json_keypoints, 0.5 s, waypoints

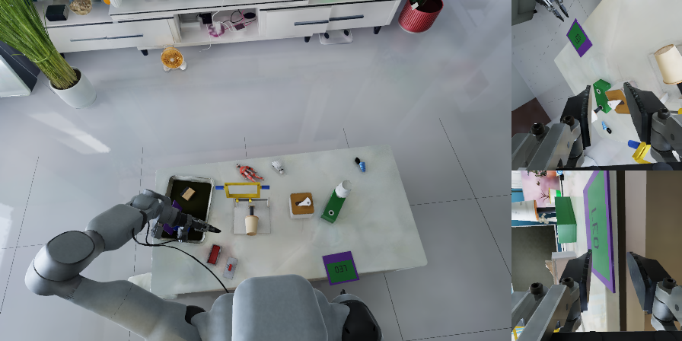R 72 -374 18, 95 -15 -27, -27 3 -96, 33. L 332 174 358, -15 -76 -63, 42 52 -74, 27. Camera 69 29 1474, 42 -2 -91, -7 -100 -1
{"right": {"points": [-42.6, -356.4, 50.8, 78.7, -374.9, 43.7, 64.5, -373.1, -7.2]}, "left": {"points": [350.6, 265.4, 433.6, 342.1, 186.2, 340.9, 322.4, 161.5, 375.7]}}

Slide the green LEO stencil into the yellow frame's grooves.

{"right": {"points": [5.5, -359.9, 39.3, 126.5, -379.0, 30.5, 112.1, -376.6, -19.3]}, "left": {"points": [350.6, 265.3, 433.7, 342.1, 186.2, 340.9, 322.4, 161.5, 375.6]}}
